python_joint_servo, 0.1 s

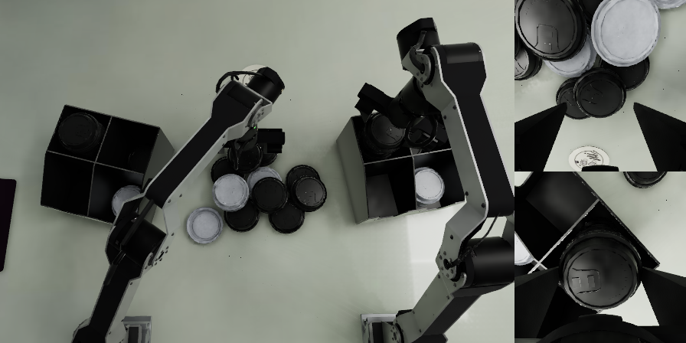R joints 4 118 112 -84 0 39, 392 -262 179, 0 0 -100, 58 81 0, 82. L joints -35 140 127 -77 -1 -34, 387 19 76, 0 0 -100, 2 100 0, 87. Camera 151 -2 856, 23 -1 -97, -2 -100 1
right.servo_j([0.070, 2.054, 1.954, -1.466, -0.007, 0.687])
right.gripper.move(0.082)
left.servo_j([-0.608, 2.448, 2.217, -1.344, -0.012, -0.597])
left.gripper.move(0.087)

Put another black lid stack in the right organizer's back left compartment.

right.servo_j([0.070, 2.050, 1.932, -1.446, -0.007, 0.681])
right.gripper.move(0.071)
left.servo_j([-0.606, 2.449, 2.194, -1.319, -0.007, -0.597])
left.gripper.move(0.088)
